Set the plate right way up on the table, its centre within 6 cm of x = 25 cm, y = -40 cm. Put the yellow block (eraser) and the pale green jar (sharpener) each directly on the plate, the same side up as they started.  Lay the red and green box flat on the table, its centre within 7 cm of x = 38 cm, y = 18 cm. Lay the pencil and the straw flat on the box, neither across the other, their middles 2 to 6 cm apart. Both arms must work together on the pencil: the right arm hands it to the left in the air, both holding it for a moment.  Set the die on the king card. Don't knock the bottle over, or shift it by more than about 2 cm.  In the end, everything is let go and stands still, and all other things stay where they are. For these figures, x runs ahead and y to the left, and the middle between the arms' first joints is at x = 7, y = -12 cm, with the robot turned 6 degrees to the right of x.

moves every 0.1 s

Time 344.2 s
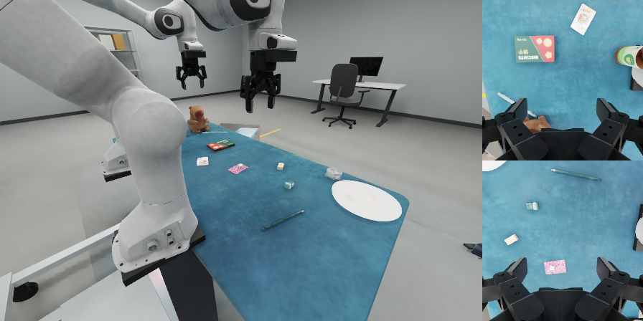C529 R516537396500600500423500437085e424452322 L441533492500600501420501439085e345452421

L506509498500500500485
L513518497500500500485
L525536494500500500486
L536553490
L545567485498499502500
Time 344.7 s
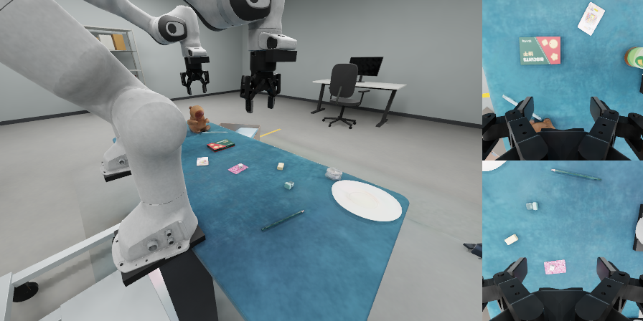C529 R516537396500600500423500437085e424452322 L447541492502600505420504440070e350450424

L551575482496498502500
L553578482495498502500
L554578483495498502500
L554577484496498502500
L555576484496498501500
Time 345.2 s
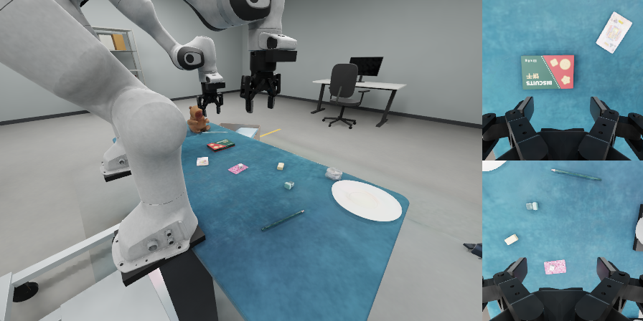C529 R516537396500600500423500437085e424452322 L462564488501600504420503440070e370444437

L553570485496498501500
L550566487496498501500
L541553490497498502500
L533542493
L521526497
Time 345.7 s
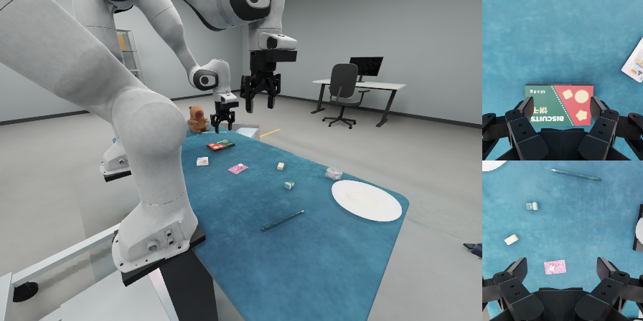C529 R516537396500600500423500437085e424452322 L478587483500600500421500438070e396447451

L513513499
L507505500
L504502499
L502502499
L502503499
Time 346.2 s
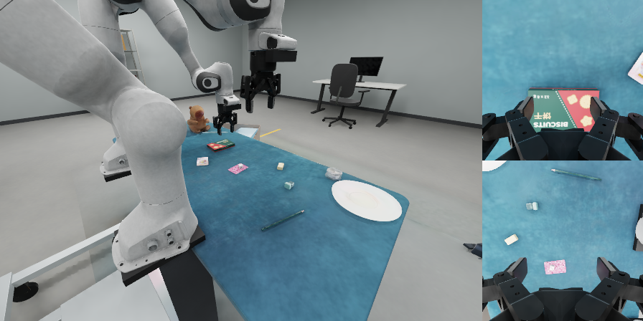C529 R516537396500600500423500437085e424452322 L480589483500600500421500438070e400448453

L502503498
L502503498
L501503499
L501502500
L501502501
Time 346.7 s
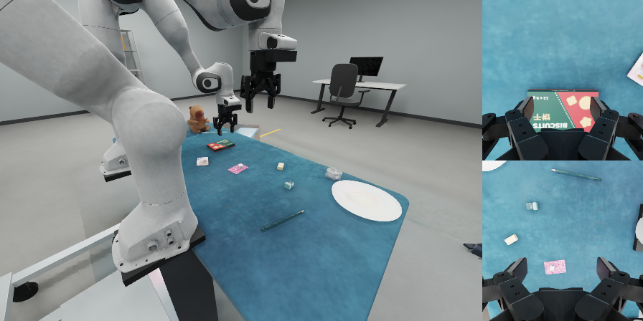C529 R516537396500600500423500437085e424452322 L480589483499600500421500438070e400448453

L501501501
hold
hold
hold
hold
L502510497
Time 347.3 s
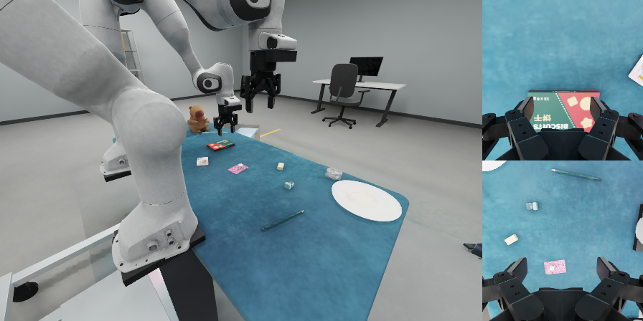C529 R516537396500600500423500437085e424452322 L481589483500600500421500438070e401449454

L505521492
L507536488
L508547484
L506549487
L504546493
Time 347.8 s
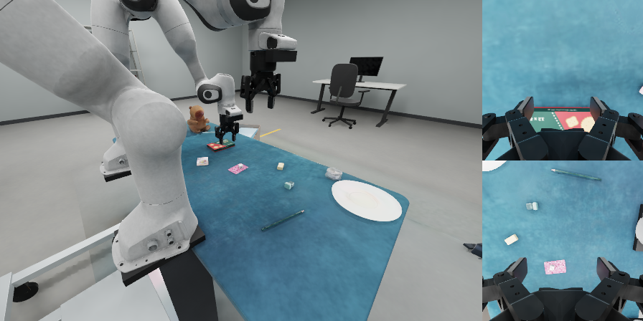C529 R516537396500600500423500437085e424452322 L483602478500600500421500438070e410453458

L503535500
L502526503
L502513504
L502504503
L502499502
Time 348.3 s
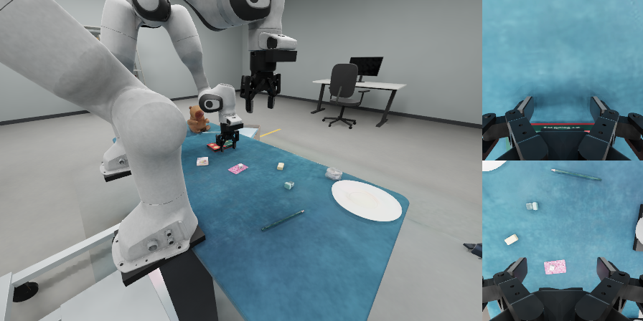C529 R516537396500600500423500437085e424452322 L483611478499600499421499438070e417458462

L502497502
L501497502
L500497501
L499498501
L499498500
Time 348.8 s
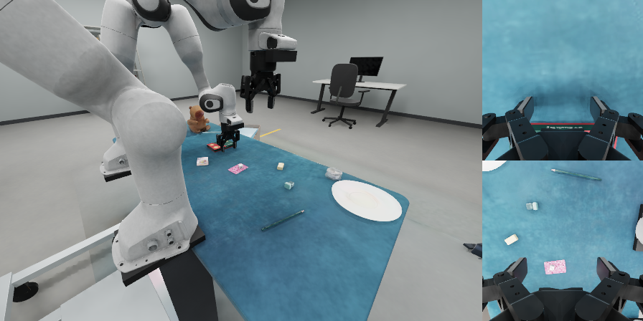C529 R516537396500600500423500437085e424452322 L483611479500600500421500438070e417458461

L499498500
L499498500
L499498500
L499498500
L499498500
L499498500
L499498500
L499498500
L498499500
L498499499
L497500499
L497500499
L497500499
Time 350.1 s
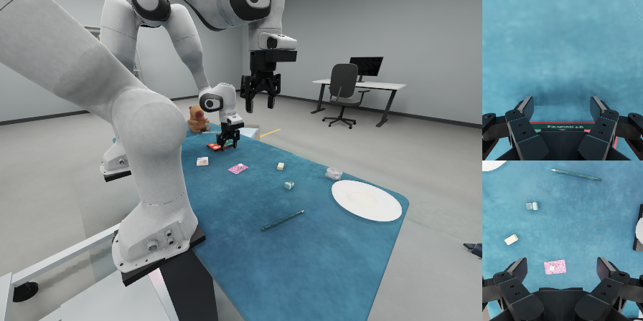C529 R516537396500600500423500437085e424452322 L484610479500600500421500438070e417458461

L498500499
hold
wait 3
L496500505
L492500510
L489500515
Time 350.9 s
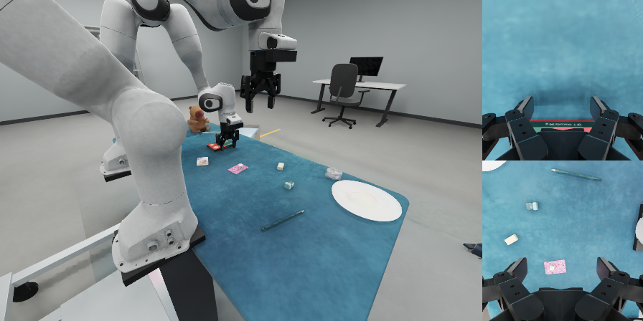C529 R516537396500600500423500437085e424452322 L482610479499600500422500438070e417457461

L487499518500498500500
L484499523500493499500
L482499527500488499500
L478500531500481499500
L475500533499476499500
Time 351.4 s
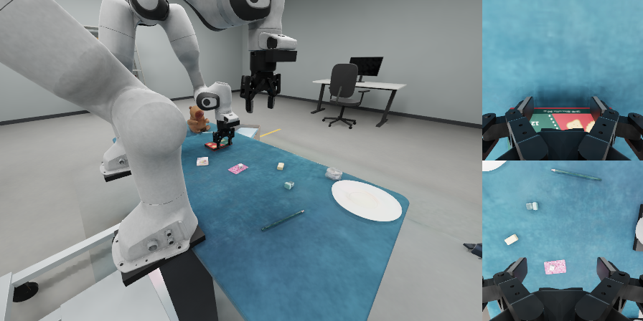C529 R516537396500600500423500437085e424452322 L477610487498600501429500430070e414456463

L472501531499474498500
L470501530499472498500
L467501526499472497500
L466501524499472497500
L464500521499472497500
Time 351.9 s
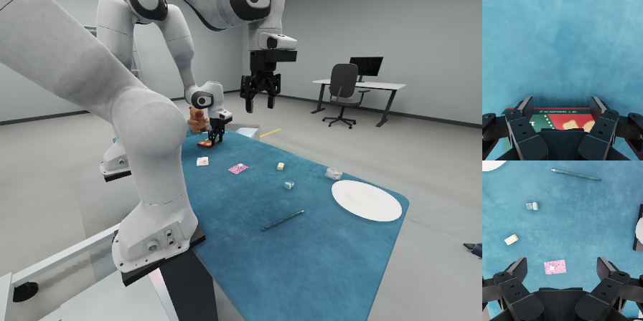C529 R516537396500600500423500437085e424452322 L464610499498600501458499409070e410455465

L462500519500471498500
L460500517500471498500
L460500514500471497500
L461500511500473497500
L462500508500475497500
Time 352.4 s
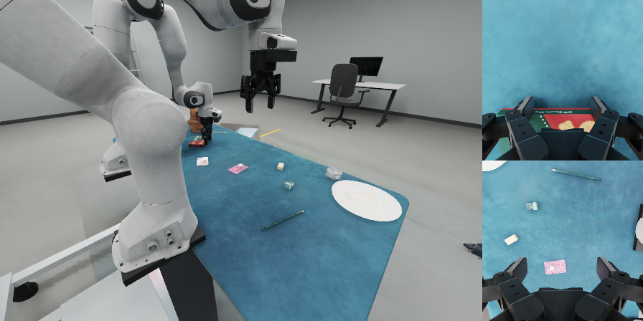C529 R516537396500600500423500437085e424452322 L449610505498600500492500400070e406453466

L469499506500479498500
L475499504501482498500
L485499503501488498500
L493499502501493498500
L498500502500496498500
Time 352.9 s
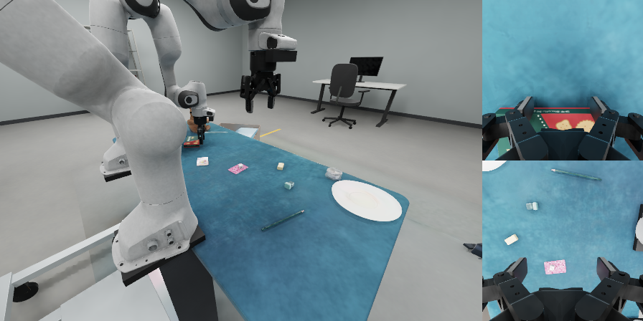C529 R516537396500600500423500437085e424452322 L441610505498600500507500400070e403452465

L500500502500497498500
L500501503500497498500
L500501503500497498500
L500501502
hold
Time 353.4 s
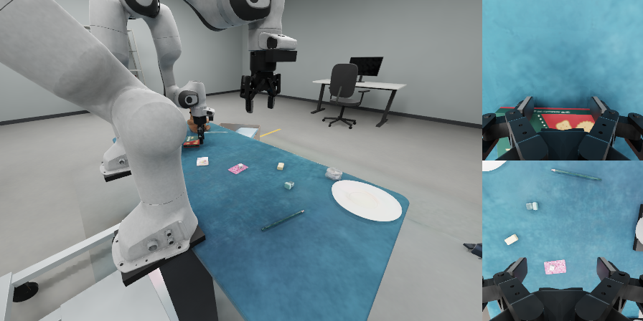C529 R516537396500600500423500437085e424452322 L441610506499600500511500401070e402452465

hold
hold
hold
hold
hold
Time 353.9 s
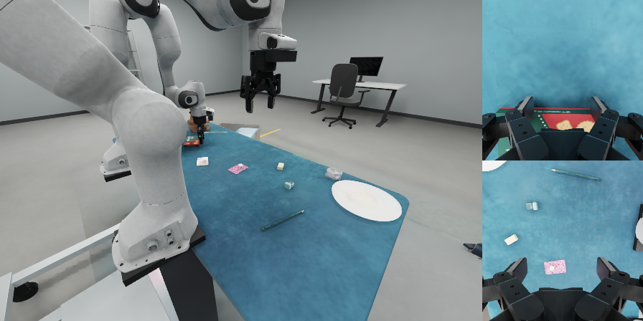C529 R516537396500600500423500437085e424452322 L441610506500600500511500401070e402452465

hold
R505511494500493500460 L505488501
R510522487500487501460 L509475501
R519543475500475502460 L500451500500500500515
R526561465500466503469 L490429498500500501515
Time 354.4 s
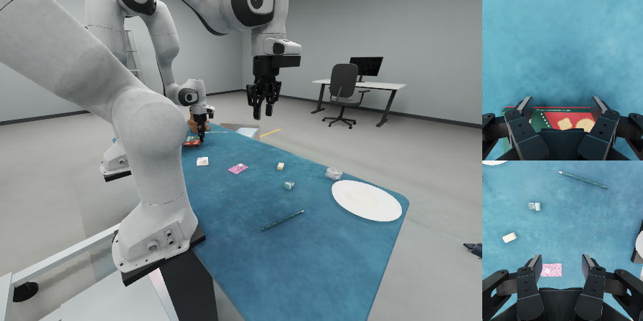C529 R520542392500600502433501425045e426451322 L442605506500600499510499400077e397449461

R531576459499459504485 L478415497501500501514
R532583457499456504495 L468409494
R533585458498454504500 L467423491
R533585459498453504500 L468440491
R534584459497453504500 L476465493
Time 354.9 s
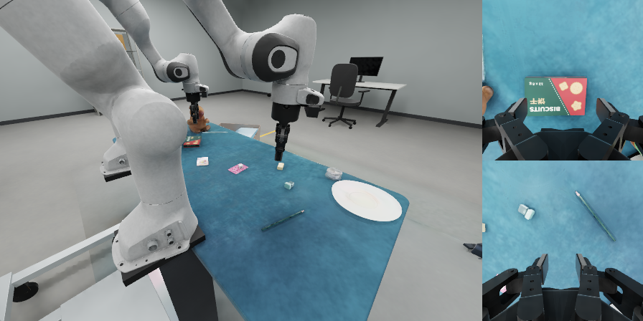C529 R532569375496600503485502401035e443447327 L435578506502600499509499400085e369444442

R535584458497452504500 L483484496
R535582458496454504500 L488496499501499503500
R535579459495456503500 L491501501500499504500
R531564467495465503500 L493501502500499503500
R527552474494473502500 L497499502
